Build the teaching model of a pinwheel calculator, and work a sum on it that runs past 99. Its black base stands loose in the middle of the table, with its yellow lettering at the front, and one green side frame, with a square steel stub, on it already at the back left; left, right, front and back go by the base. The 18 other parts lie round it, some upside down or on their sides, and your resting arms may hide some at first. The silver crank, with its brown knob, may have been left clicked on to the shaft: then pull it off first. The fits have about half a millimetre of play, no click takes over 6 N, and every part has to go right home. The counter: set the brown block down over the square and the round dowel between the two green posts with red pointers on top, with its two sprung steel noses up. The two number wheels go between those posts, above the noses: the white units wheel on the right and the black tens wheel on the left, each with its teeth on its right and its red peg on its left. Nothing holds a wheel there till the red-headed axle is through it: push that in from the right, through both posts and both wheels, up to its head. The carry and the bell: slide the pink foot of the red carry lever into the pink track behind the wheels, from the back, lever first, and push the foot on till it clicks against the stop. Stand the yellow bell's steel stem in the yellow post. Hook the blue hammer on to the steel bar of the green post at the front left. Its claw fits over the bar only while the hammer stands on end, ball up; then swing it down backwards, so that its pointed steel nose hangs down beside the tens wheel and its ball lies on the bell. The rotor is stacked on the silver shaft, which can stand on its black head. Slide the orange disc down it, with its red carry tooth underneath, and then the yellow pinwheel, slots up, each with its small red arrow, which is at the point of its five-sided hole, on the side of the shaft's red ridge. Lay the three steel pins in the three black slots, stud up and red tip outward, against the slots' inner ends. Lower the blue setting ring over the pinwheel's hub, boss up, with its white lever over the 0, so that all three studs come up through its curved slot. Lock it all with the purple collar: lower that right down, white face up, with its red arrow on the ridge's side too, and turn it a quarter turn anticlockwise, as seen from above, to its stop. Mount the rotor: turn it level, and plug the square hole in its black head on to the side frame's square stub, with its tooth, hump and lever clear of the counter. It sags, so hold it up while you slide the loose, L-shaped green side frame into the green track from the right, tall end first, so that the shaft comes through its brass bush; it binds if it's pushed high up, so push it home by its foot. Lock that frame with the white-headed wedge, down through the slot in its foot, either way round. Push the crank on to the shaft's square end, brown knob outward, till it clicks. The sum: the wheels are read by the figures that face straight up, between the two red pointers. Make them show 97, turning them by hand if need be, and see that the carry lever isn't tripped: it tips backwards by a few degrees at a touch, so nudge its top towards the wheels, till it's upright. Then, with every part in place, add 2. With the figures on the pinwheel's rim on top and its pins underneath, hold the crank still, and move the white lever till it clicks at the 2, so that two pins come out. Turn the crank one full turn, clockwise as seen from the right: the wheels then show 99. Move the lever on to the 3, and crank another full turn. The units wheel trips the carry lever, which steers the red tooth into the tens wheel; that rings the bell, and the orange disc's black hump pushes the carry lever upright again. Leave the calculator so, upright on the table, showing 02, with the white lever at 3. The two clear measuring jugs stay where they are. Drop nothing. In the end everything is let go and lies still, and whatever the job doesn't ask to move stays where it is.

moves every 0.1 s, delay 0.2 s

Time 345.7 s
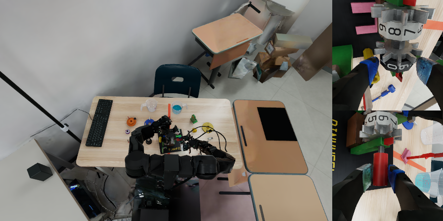C560 R523794360427555541489431572018e583731302 L503792349503595470514470406049e461728337

R495500498
R497499499
R498499499
R498500499
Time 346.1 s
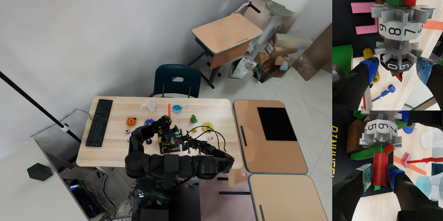C560 R520794360426554540489432572018e582732303 L503792349503595470514470406049e461728337

R498499499
R498499499
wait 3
R499500500500500500514
R499500499500500500512
R499500500500500500509
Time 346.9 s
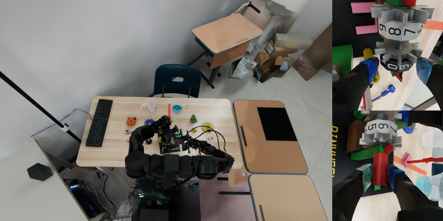C560 R520794359426554539489432572018e582732303 L503792349503595470514470406049e461728337

R505501505
R505501505
R504501503
R504501503
R503500503
R502500502
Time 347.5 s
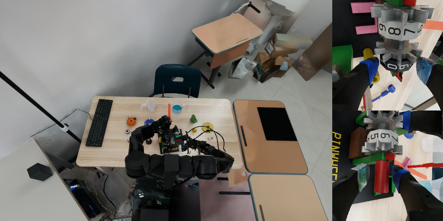C560 R518794358424553537488432572028e582732303 L503792349503595470514470406049e461728337

hold
hold
R512492496500501501500
R523485491499502501500
R524483492495508503500
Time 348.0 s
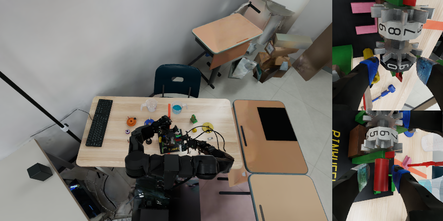C560 R520794358425554539488432572028e583731302 L503792349503595470514470406049e461728337

R516483494491512507500
R511487496489514508500
R510490498489514507500
R507490498489514507500
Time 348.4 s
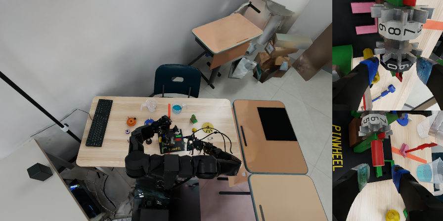C560 R528788357427553543500437577028e588726298 L503792349503595470514470406049e461728337

R508491498489514507500
R508491498489513508500
R508491498489513508500
R508491499490514507500
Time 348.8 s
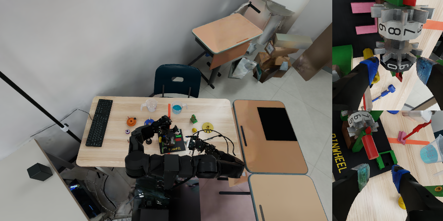C560 R533784357432553551527453584028e591722294 L503792349503595470514470406049e461728337

R508491498489514507500
R507491498489514507500
R508490500490514507500
R508490499490514507500
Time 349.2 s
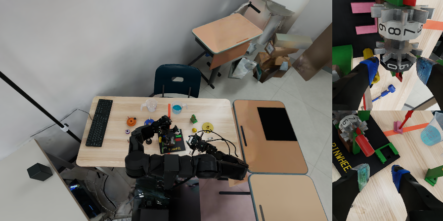C560 R536781357437554556547469583028e593719292 L503792349503595470514470406049e461728337

R509491499490514507500
R508491499490514507500
R508491499490514507500
R508490499489514507500
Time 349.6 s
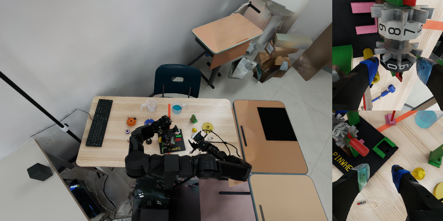C560 R541777358445557561568489572028e595714290 L503792349503595470514470406049e461728337

R508491499489514507500
R508490499490514507500e503491495
R508491498490514507500
R508491499490514507500
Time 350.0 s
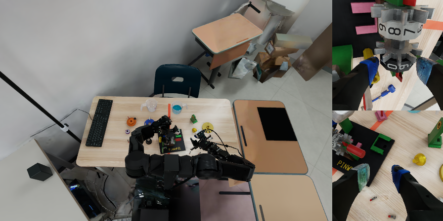C560 R546774358452561563583508556028e597710289 L503792349503595470514470406049e461728337

R508492499489514507500
R508491499489514507500
R508491498490514507500
R508491498490514507500
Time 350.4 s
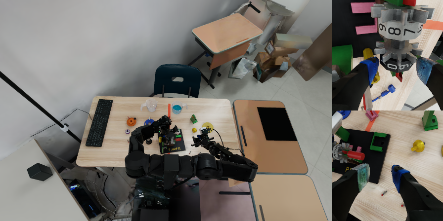C560 R550771358459566562591525534028e598706288 L503792349503595470514470406049e461728337

R508492498489514507500
R511491495489513506500
R516491491489516508500
R518494487494511505500e485520463
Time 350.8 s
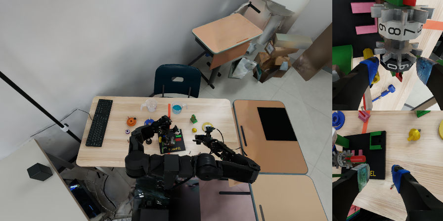C560 R554768358464572559592537511028e598704285 L503792349503595470514470406049e461728337

R514497486498504503500
R511499486
R509499490e488510480
R507500491499501500500e486515482
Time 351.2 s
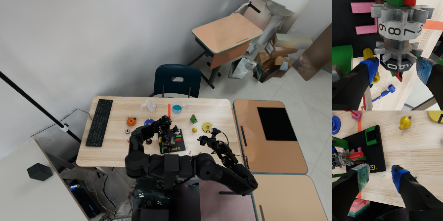C560 R560766353466575557590543497028e593711272 L503792349503595470514470406049e461728337

R505499494
R505498496
R504500494e489511489
R504500494e486515489
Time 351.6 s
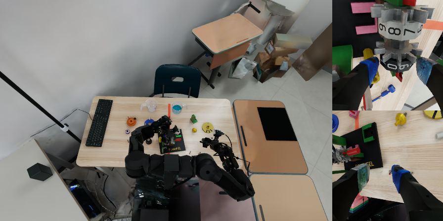C560 R563766349467575557590543496028e589714266 L503792349503595470514470406049e461728337

R504498496501501501500
R503498498
hold
Re495507498
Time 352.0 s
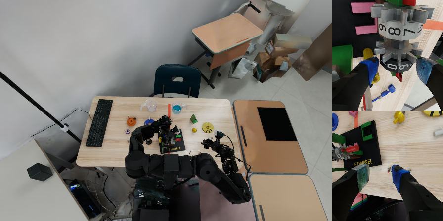C560 R565765347467575557590543496028e585718262 L503792349503595470514470406049e461728337

Re495507499
hold
hold
hold
